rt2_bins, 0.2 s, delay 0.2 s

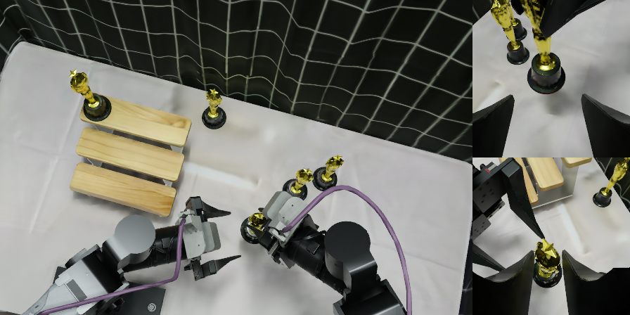R 175 -15 195, 39 85 -35, 91 -41 0, 29. L 149 26 123, 41 -88 -25, -91 -42 0, 72. Camera 55 -5 1057, 24 5 -97, 21 -98 0

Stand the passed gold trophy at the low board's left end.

0 128 128 128 128 128 128 255 132 119 127 129 128 125 43
